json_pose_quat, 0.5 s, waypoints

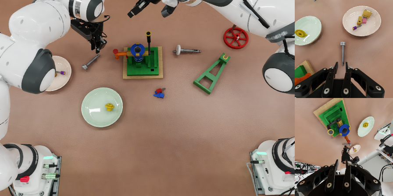R 575 77 284, -5 68 -73, -85 35 39, 31. L 540 282 64, -31 19 -93, 67 74 -7, 31. Camera -66 13 1039, 33 1 -94, -2 -100 -2
{"right": {"position": [0.575, 0.077, 0.284], "rotation": [0.160, -0.461, 0.807, 0.332], "gripper": 0.031}, "left": {"position": [0.540, 0.282, 0.064], "rotation": [0.182, -0.357, -0.916, -0.031], "gripper": 0.031}}

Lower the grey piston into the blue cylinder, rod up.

{"right": {"gripper": 0.030}, "left": {"position": [0.524, 0.292, 0.019], "rotation": [0.169, -0.355, -0.918, -0.047], "gripper": 0.036}}
